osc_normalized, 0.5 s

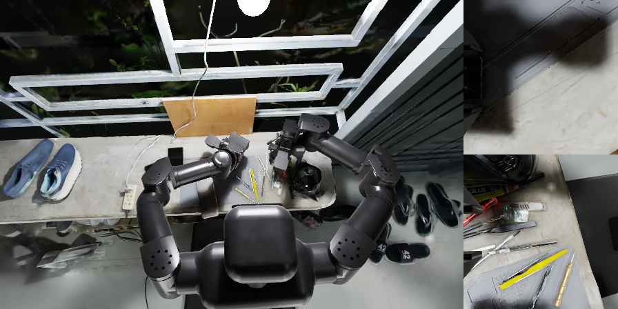R 380 -164 126, -25 9 -96, 34 94 0, 40. L 426 26 9, 1 0 -100, 81 -59 1, 55. Camera 68 53 1216, 32 -2 -95, -7 -100 0

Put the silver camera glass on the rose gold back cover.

[0.000, 0.000, 0.000, 0.000, 0.000, 0.000, 0.23, -0.001, -0.003, 0.053, 0.000, 0.000, 0.000, 0.37]
